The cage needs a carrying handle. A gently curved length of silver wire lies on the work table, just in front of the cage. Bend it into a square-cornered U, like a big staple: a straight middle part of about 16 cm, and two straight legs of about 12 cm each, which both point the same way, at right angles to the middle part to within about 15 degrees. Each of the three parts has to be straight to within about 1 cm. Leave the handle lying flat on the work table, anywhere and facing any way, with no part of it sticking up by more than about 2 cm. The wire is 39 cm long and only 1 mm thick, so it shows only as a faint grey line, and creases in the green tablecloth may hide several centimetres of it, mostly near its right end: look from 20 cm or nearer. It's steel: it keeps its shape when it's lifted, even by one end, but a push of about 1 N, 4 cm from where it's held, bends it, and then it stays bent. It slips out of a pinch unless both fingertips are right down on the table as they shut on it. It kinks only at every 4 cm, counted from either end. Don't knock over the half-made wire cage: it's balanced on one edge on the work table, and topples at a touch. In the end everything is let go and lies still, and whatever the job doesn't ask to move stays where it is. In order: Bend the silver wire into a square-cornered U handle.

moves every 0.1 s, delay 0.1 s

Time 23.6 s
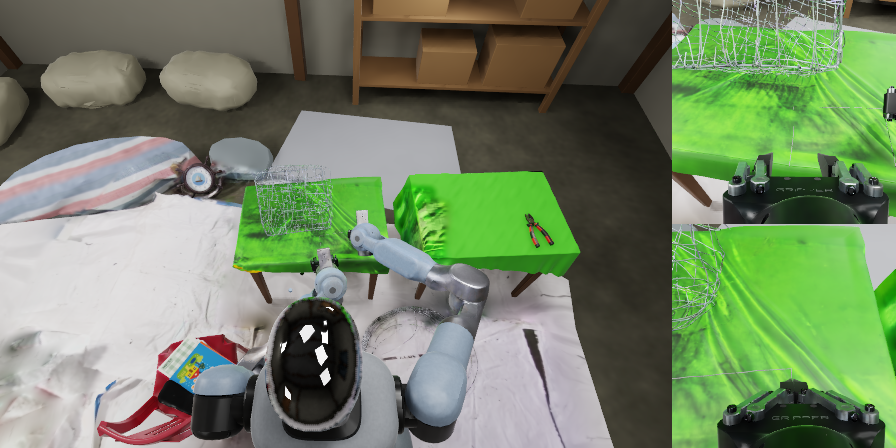C556 R509812449495582557600501507001e578729347 L476795412487571569598500519050e429781303

R505505514e491488509
R505502514
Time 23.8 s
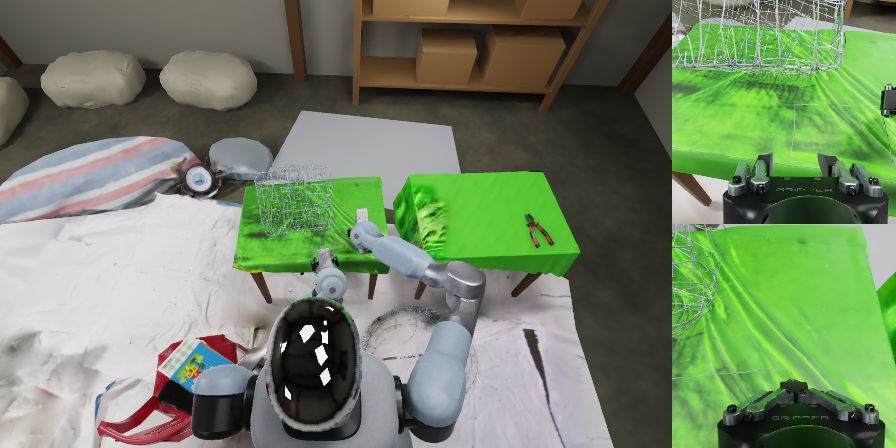C556 R509813452495582556600502507001e576728348 L476795412487571569598500519050e429781303

R505503511
R505503508
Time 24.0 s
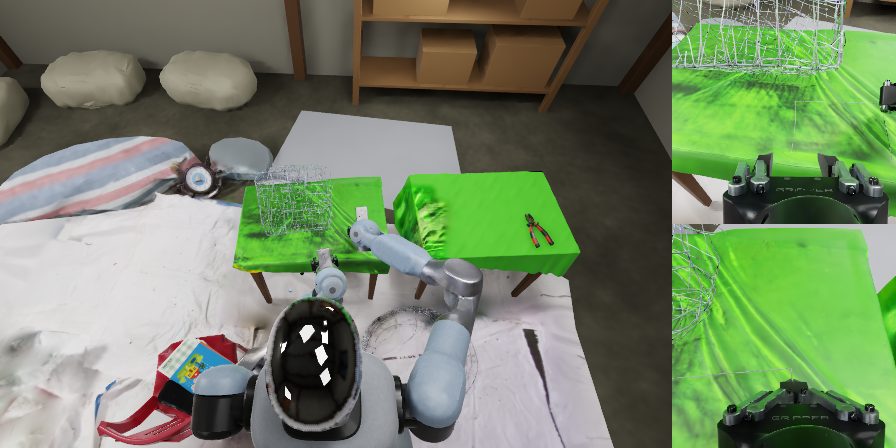C556 R509814454495582557600501507001e575727349 L476795412486571569598500519050e429781303

R505504507
R504505506
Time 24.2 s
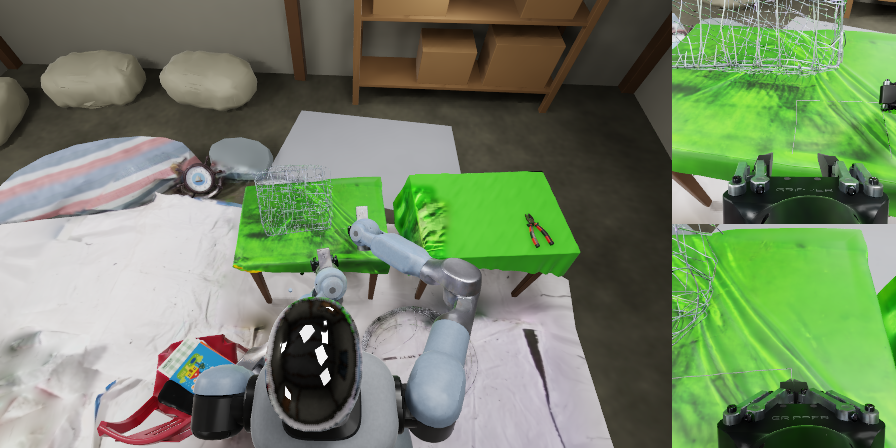C556 R509814455495582557600501507001e574727350 L475795412486571569598500519050e428781303

R504506505e496492505
R504507504e496491505
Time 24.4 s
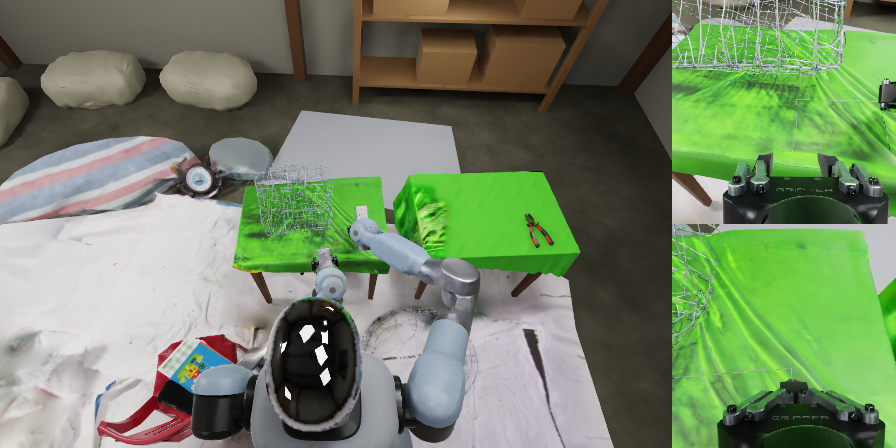C556 R509815455495582557600502507001e573726350 L475795412486571569598500519050e428781303

R505502505
R505500504
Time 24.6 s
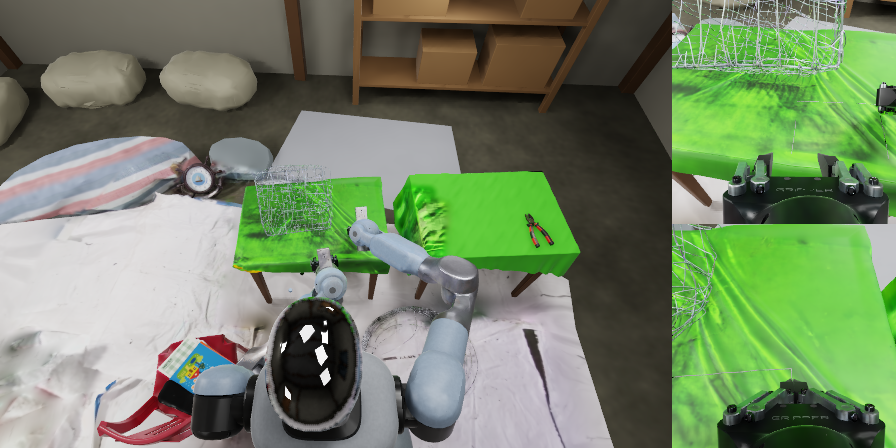C556 R508817455495582556600501507001e573725351 L475795412486571569598500519050e428781303

R505499504
R505499504
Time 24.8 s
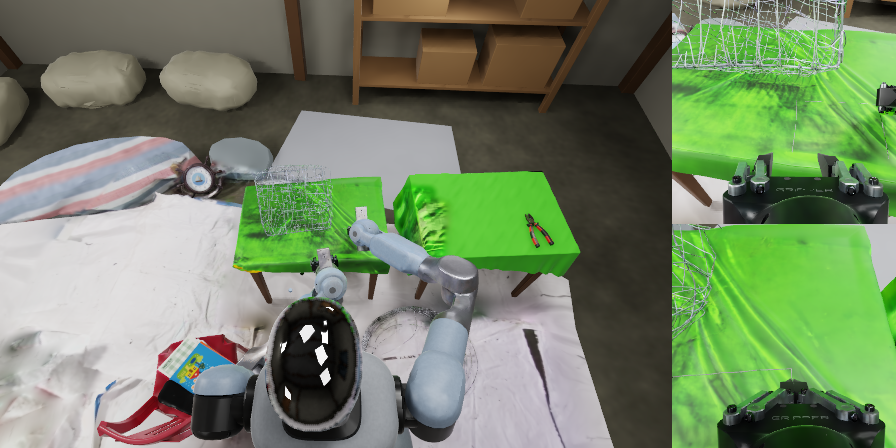C556 R509817456495582556600501507001e573725351 L475795412486571569598500519050e428781303

R505500504
R505500503
R503499502
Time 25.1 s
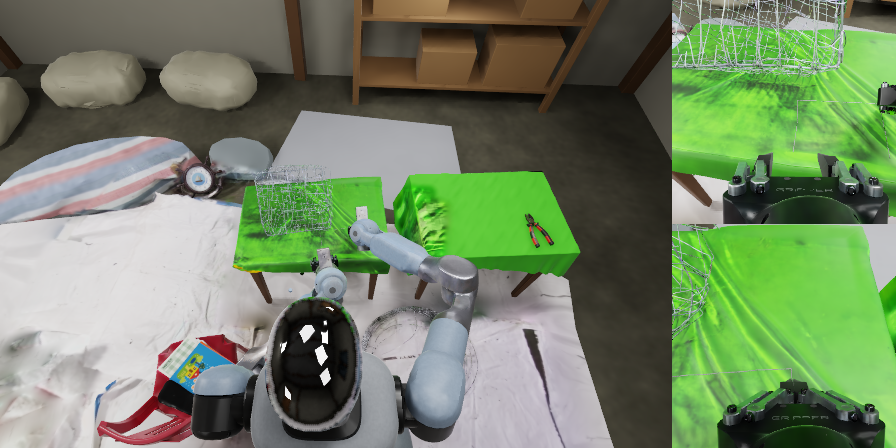C556 R509817456496582557600501506001e573725351 L475795412486571569598500519050e428781303

R501499502
R501500501
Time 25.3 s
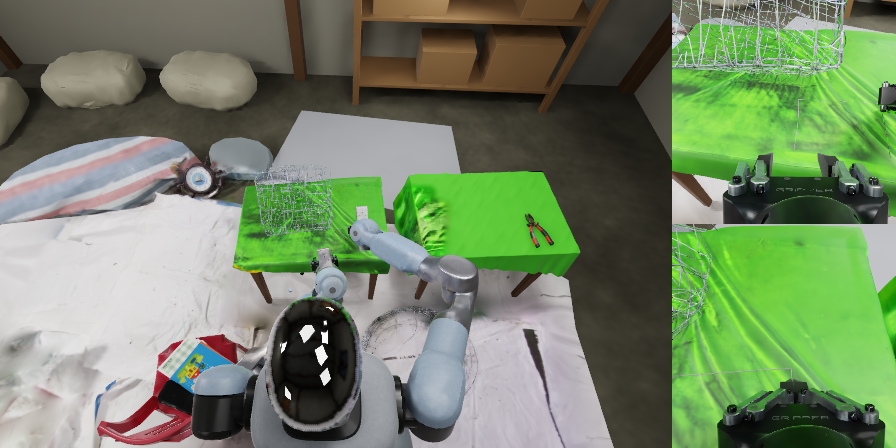C556 R510816456496582557600501506001e573725351 L475795412486571569598500519050e428781303

hold
hold
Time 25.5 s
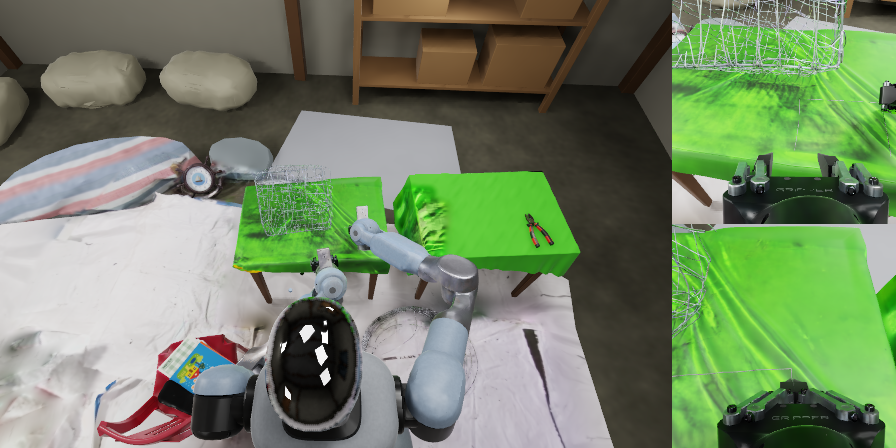C556 R510816456496582557600501506001e573725351 L475795412486571569598500519050e428781303

hold
R500500500500500500520
R500500500500500500520
